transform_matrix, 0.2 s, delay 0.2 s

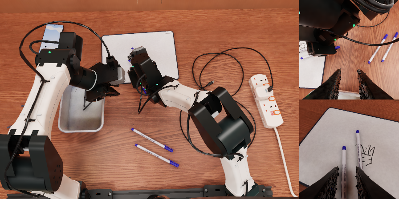R 460 60 51, 70 30 -65, 39 -92 -1, 24. L 319 120 178, 3 -64 -77, -100 -7 2, 23. Camera 7 24 905, 35 -1 -93, -3 -100 0
right matrix: 0.599 0.394 0.697 0.460 0.250 -0.919 0.305 0.060 0.761 -0.008 -0.649 0.051; gripper: 0.024
left matrix: 0.064 -0.997 0.033 0.319 -0.765 -0.071 -0.640 0.120 0.641 0.016 -0.767 0.178; gripper: 0.023

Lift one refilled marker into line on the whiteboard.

right matrix: 0.603 0.427 0.674 0.457 0.287 -0.904 0.316 0.065 0.745 0.003 -0.668 0.025; gripper: 0.023
left matrix: 0.063 -0.997 0.034 0.319 -0.765 -0.070 -0.640 0.120 0.641 0.014 -0.767 0.178; gripper: 0.024
